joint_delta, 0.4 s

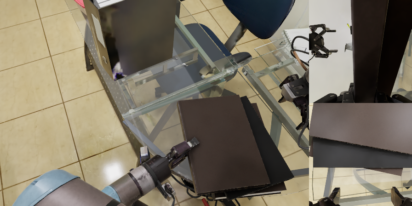R joints 46 -93 116 -113 -89 -309, 408 -510 173, 0 0 -100, 100 -8 0, 87. L joints 39 -31 107 -251 -115 -85, 462 -233 83, 24 -97 -8, 2 9 -100, 30. Camera 204 -3 871, 48 -19 -86, -38 -92 -1

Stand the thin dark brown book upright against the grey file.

R500500500500500500501 L499457515528501500470
